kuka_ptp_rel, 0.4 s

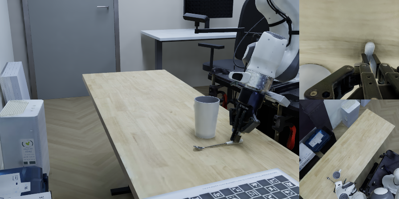R joints 64 45 -23 -127 -13 184 62, 456 356 20, 34 1 -94, -1 100 0, 11. Camera 1087 1243 466, -34 -89 -29, -94 35 0

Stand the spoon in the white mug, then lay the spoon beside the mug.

PTP_REL {A1 -0.06, A2 -0.02, A3 0.06, A4 -0.02, A5 0.14, A6 0.02, A7 -0.20}
GRIP(5.5)
